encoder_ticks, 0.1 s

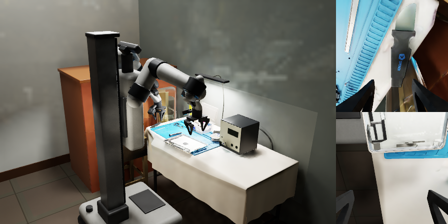R joints -54 73 -74 -141 -7 59 -58, 309 -182 145, 1 -1 -100, 100 0 1, 89. L joints -76 45 -110 -70 -32 -28 -26, 382 317 46, 5 2 -100, -46 89 0, 45. Camera -731 -1366 832, 54 77 -34, 81 -58 0
1436,2875,1205,446,1967,2717,1391,89,1178,2562,801,1248,1679,1728,1757,45

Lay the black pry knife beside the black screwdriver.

1436,2875,1205,446,1967,2717,1391,89,1179,2572,792,1241,1670,1728,1768,46
